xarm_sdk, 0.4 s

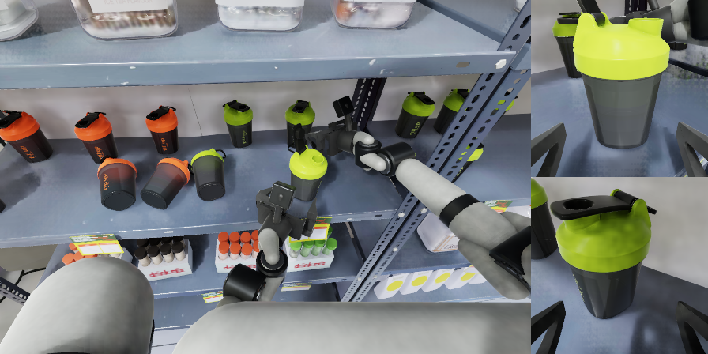R 685 -102 80, 78 54 -31, 57 -82 0, 89. L 461 -15 61, 89 -46 -4, -46 -89 0, 89. Base. Camera 63 62 532, 70 -1 -72, 0 -100 1
right.set_servo_cartesian([684.8, -102.3, 80.1, 179.4, -71.7, 35.4])
right.set_gripper_position(836)
left.set_servo_cartesian([460.5, -14.9, 61.1, 177.0, -87.5, -24.2])
left.set_gripper_position(843)
base.move(0.0, 0.0, 0.0)

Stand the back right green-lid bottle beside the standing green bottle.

right.set_servo_cartesian([688.7, -98.0, 84.5, 179.1, -71.5, 36.8])
right.set_gripper_position(850)
left.set_servo_cartesian([460.5, -14.9, 61.1, 176.2, -87.4, -23.3])
left.set_gripper_position(850)
